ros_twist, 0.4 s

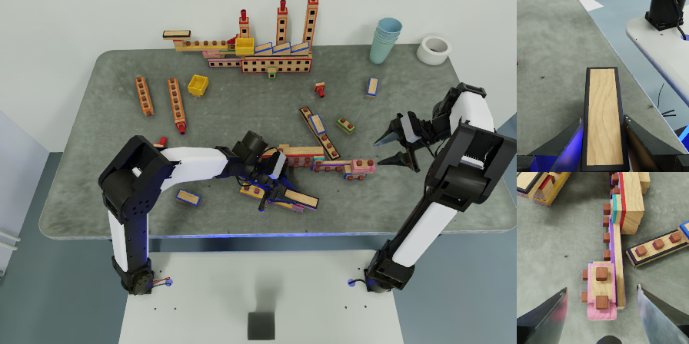R 311 -330 120, 0 70 -71, 100 0 1, 54. L 211 -98 64, -31 -81 -50, -93 36 -1, 31. Camera -125 -9 823, 48 1 -88, -1 -100 -1

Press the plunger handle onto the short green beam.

right_twist: {linear: {x: 0.000, y: 0.000, z: 0.000}, angular: {x: 0.00, y: 0.00, z: 0.00}}
right_gripper: {position: 0.054}
left_twist: {linear: {x: 0.000, y: 0.008, z: -0.019}, angular: {x: 0.06, y: 0.01, z: 0.03}}
left_gripper: {position: 0.000}
